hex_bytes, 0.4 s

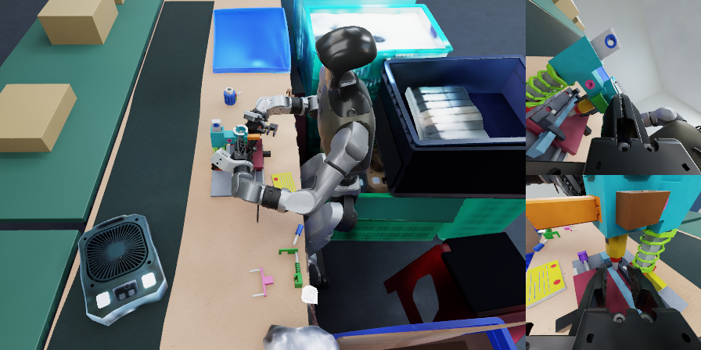R -60 862 790, -42 26 -87, -90 0 43, 27. L -71 759 729, -10 -10 99, 51 -86 -4, 0. Camera 948, 0 79 61, 100 0 0

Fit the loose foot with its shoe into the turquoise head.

7F680379F800800800A958028017FF8007FF800FFF
